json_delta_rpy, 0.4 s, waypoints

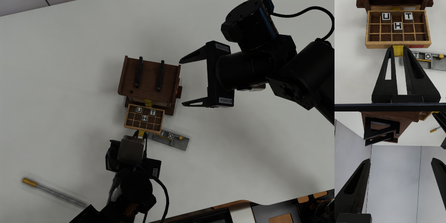R 330 -60 207, 20 69 -70, -98 20 -8, 76. L 270 51 80, 79 -36 -50, -42 -91 -1, 14. Camera 160 20 839, 19 -5 -98, -24 -97 0

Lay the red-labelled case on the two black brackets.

{"right": {"position": {"x": 0.0, "y": 0.0, "z": -0.1}, "grip": 0.79}, "left": {"position": {"x": -7.2, "y": 1.6, "z": 6.4}, "rotation": {"roll": -1.0, "pitch": -0.6, "yaw": -0.3}, "grip": 0.00}}
